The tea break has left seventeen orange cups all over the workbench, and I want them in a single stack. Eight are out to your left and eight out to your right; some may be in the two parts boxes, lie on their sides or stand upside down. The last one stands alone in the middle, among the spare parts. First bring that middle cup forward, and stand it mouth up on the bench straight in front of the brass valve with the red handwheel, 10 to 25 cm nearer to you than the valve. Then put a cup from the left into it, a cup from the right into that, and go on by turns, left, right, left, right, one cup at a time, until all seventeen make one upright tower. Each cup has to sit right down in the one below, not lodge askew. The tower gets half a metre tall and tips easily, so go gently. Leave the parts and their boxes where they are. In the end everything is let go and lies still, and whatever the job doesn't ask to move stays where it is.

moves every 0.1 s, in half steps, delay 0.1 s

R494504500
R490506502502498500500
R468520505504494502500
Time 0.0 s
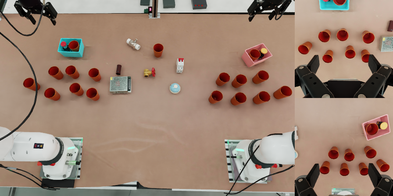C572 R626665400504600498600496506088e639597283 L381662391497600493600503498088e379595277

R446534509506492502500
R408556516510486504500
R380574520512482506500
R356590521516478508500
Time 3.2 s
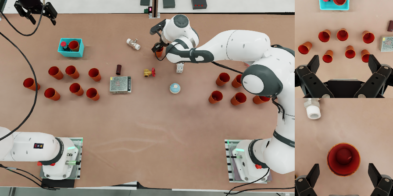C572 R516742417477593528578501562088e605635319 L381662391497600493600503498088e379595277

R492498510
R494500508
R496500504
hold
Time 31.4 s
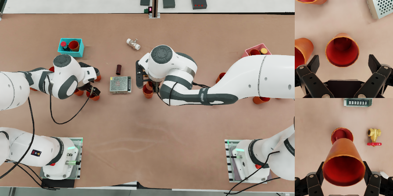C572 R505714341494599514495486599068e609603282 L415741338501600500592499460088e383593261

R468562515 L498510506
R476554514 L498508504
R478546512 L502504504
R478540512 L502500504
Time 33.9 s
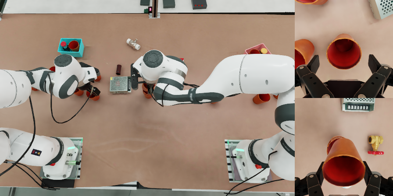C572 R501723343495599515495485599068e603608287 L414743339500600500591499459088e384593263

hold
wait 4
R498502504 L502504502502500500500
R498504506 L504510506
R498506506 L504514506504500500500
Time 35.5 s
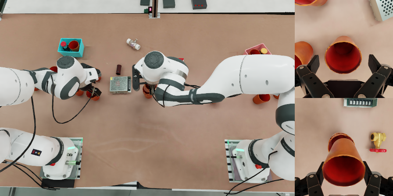C572 R504725343497599514495486599068e603608287 L415746340500600501591501459088e385593267

R490520504 L498530502
R490522504 L498532502
R488522504 L498532502
R488522504 L498530502
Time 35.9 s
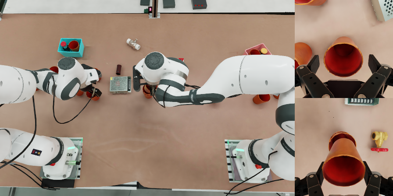C572 R504726343497599514495486599068e603608287 L415748340500600501591501459088e385594269

R484524506498500500490 L498526500
R482528508496500496490 L498520500500498498500
R480528510494500494490 L498516500
R476532510492500490490 L498514500
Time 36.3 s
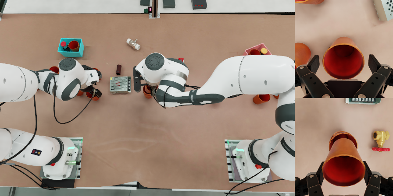C572 R505727342499599513495487599068e602609287 L415750339500600501591501459088e386594272

R472532511490500488490 L498512500
R468530511490500490490 L498512498
R466532513490500490490 L498510496
R466534513488498488490 L498506494498500500500
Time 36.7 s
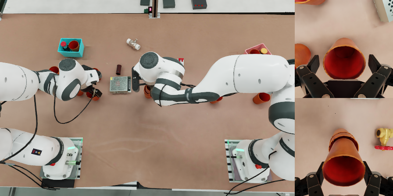C572 R505729343505599511495490599068e600611289 L415751340500600501592500460088e386594273

R470532511490498490490 L498502494
R468534511488498490490 L500498496
R468534509488498488490 L500496496
R470532509488496490490 L500496498
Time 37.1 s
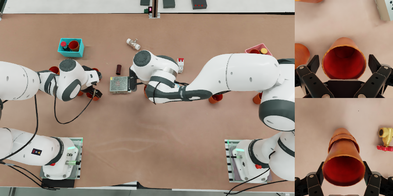C572 R504731343513599507495494600068e595616292 L415752339500600500592500460088e386595274

R468532509488496492490 L498496498
R470532509490496494490 L498496498
R472532509490496494490 L498496498
R474532508490496496490 L498496498
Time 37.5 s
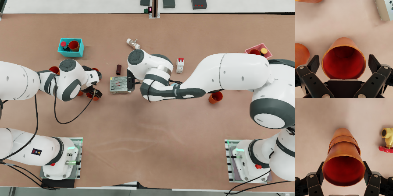C572 R503733344517598505495496600068e592620294 L415752339500600500592500460088e386595274

R476534508490496498490 L498496498
R476536506492498500490 L498496498
R480536506492498500490 L498496498
R480536504494498500490 L498496498
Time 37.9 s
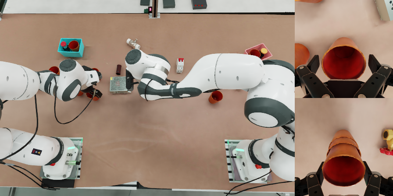C572 R502736344518598504495497600068e591622295 L415752339500600500592500460088e386595273

R480536504494498500490 L500496498
R480534504494496502490 L500496498
R480536504494496502490
R480540504494498502490
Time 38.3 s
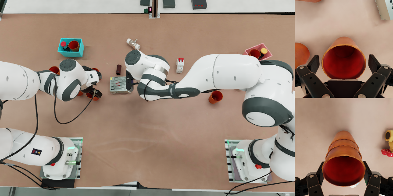C572 R502737344518598503495498600068e590623295 L414752339500600500592500460088e386595273

R480542504494498502490
R500500500500500500490 L500500500
hold
hold
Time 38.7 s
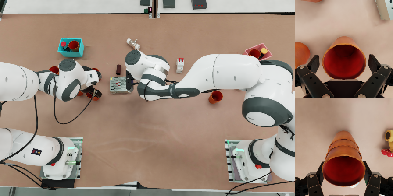C572 R502737344518598503495498600068e590623295 L414751339500600500592500460088e386594273

hold
R500500500500500500521 L500500500500500500460
R500500500500500500521 L500500500500500500460
R500500500500500500521 L500500500500500500460
R500500500500500500515 L500500500500500500460
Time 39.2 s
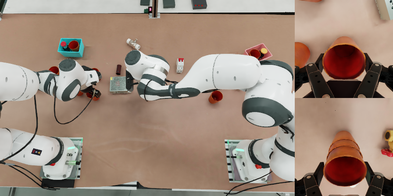C572 R502737344518598503495498600087e590623295 L414751339500600500592500460068e386594273

L500502500500500500460
L500502500500500500460
R500504498 L502502502500500500460
R500504498 L502502502
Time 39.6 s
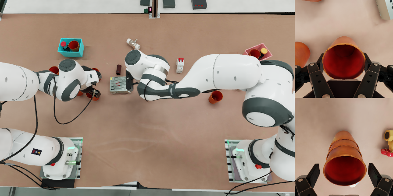C572 R503737344519598503495498600088e590622295 L414751339500600500592500460068e386594272

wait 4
R498496500
R498490500
R494466500
R492440500
R514408498500510500500 L502494502
R536388495500518502500 L502488502
R588408490498536502500 L504462502
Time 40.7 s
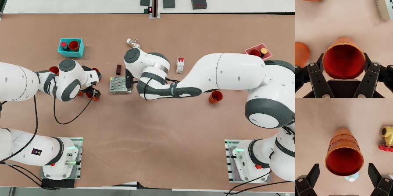C572 R504728344520598505498496600088e593619293 L414751339500600500592500460068e386594271

R636440485496550502500 L508436502
R678478481496562502500 L544402505504508498490
R698502478496566502500 L578376505508518494490
R698514476500568506500 L620368504512526490490
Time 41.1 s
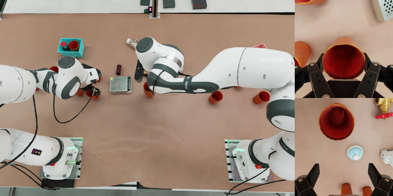C572 R525721344522597498525496597088e604608288 L418743340500600500591500458068e385593265

R695516474500568506500 L644368503512532490490
R689514472502568508500 L658380503512534488490
R683510473502566508500 L664390505512534488490
R679508475504566510500 L668398509510534488490
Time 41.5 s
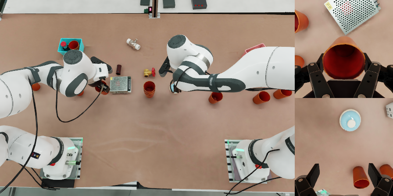C572 R559725342522597490559495580088e620599280 L444723341507599509581499441068e383593254

R676506477504568510500 L668404511510534488490
R674506479506568510500 L670416513508532490490
R672506481506568510500 L674428513508532490490
R668504483506568510500 L670452515506530492490
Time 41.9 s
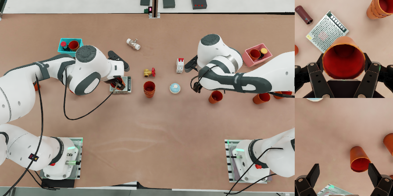C572 R588728340517597484583495556088e633594271 L468709341516598515570500429068e385593254

R666504485508568510500 L664472519504530492490
R666504489508568510500 L646496525504526496490
R664504491510568510500 L631510531504522496490
R664504493510568510500 L613524532504514498490
